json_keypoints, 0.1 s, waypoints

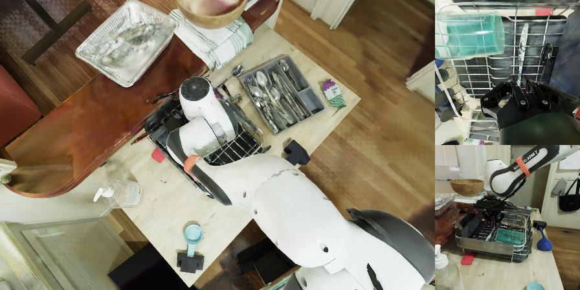R 703 132 112, 2 -1 -100, 96 27 2, 22. Camera 442 217 915, 23 -13 -97, -49 -87 0
{"arm": {"points": [700.1, 133.1, 231.7, 682.5, 126.3, 111.3, 723.3, 137.5, 112.2]}}

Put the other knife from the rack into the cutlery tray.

{"arm": {"points": [709.1, 140.3, 223.1, 694.3, 137.1, 102.2, 735.0, 147.4, 104.3]}}
